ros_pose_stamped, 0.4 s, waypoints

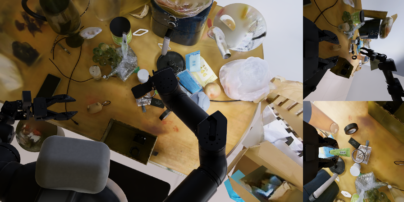R 545 -91 89, 22 -2 -97, 68 72 14, 29. L 305 233 127, 50 -78 -37, -80 -58 14, 49. Camera 131 -184 1410, 24 9 -97, 37 -93 0
right_pose: {position: {x: 0.5454, y: -0.0910, z: 0.0887}, orientation: {x: 0.371, y: 0.922, z: 0.031, w: 0.108}}
right_gripper: {position: 0.0295}
left_pose: {position: {x: 0.3055, y: 0.2327, z: 0.1270}, orientation: {x: 0.754, y: -0.343, z: 0.470, w: 0.306}}
left_gripper: {position: 0.0491}

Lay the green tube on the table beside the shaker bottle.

right_pose: {position: {x: 0.5180, y: -0.1025, z: 0.1000}, orientation: {x: 0.398, y: 0.910, z: 0.029, w: 0.109}}
right_gripper: {position: 0.0000}
left_pose: {position: {x: 0.3056, y: 0.2328, z: 0.1270}, orientation: {x: 0.754, y: -0.342, z: 0.471, w: 0.306}}
left_gripper: {position: 0.0500}
